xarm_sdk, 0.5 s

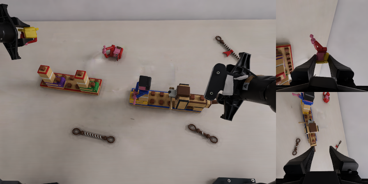R 279 -221 202, 55 16 -82, 82 -28 50, 47. L 516 375 162, 65 -27 -70, 75 11 65, 36. Camera -4 8 698, 47 -1 -88, -2 -100 0
right.set_servo_cartesian([278.8, -221.3, 201.8, 148.7, -16.4, 81.0])
right.set_gripper_position(404)
left.set_servo_cartesian([516.4, 375.1, 162.3, 137.2, 16.1, 83.9])
left.set_gripper_position(311)

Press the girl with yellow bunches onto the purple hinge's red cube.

right.set_servo_cartesian([278.7, -221.3, 201.6, 148.8, -16.4, 81.0])
right.set_gripper_position(410)
left.set_servo_cartesian([434.9, 335.2, 202.7, 155.2, 40.4, 131.5])
left.set_gripper_position(0)
